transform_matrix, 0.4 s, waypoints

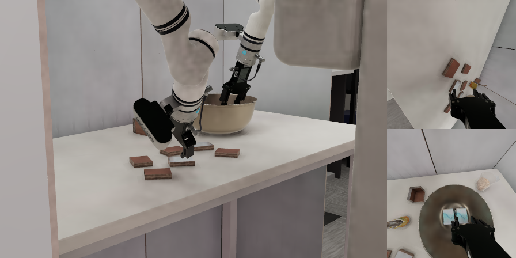R 457 -258 82, 40 -4 -91, -11 -99 0, 46. L 276 137 65, 63 -47 -62, 72 6 69, 61. Camera -524 913 326, 68 -70 -21, -72 -70 0
right matrix: 0.909 -0.106 0.404 0.457 -0.096 -0.994 -0.043 -0.258 0.407 0.000 -0.914 0.082; gripper: 0.046
left matrix: 0.287 0.721 0.630 0.276 0.882 0.058 -0.468 0.137 -0.375 0.690 -0.619 0.065; gripper: 0.061

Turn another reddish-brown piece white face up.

right matrix: 0.909 -0.105 0.404 0.457 -0.095 -0.994 -0.043 -0.258 0.406 0.001 -0.914 0.082; gripper: 0.045
left matrix: 0.735 0.305 0.606 0.264 0.634 -0.625 -0.455 0.174 0.240 0.718 -0.653 0.072; gripper: 0.063
